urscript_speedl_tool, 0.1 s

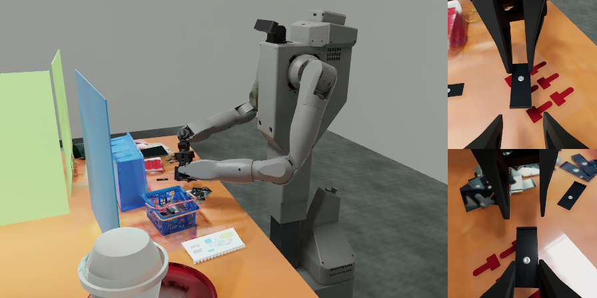R -198 828 1963, 10 59 -80, -99 11 -4, 21. L -191 830 1893, -7 48 87, 100 6 5, 37. Camera 883, 0 34 94, 100 0 0

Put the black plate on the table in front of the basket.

speedl(in_tool([0.000, 0.000, 0.000, 0.00, 0.00, 0.00]), a=5) # right
rq_move(201) # right
speedl(in_tool([0.000, 0.000, 0.000, 0.00, 0.00, 0.00]), a=5) # left
rq_move(148) # left
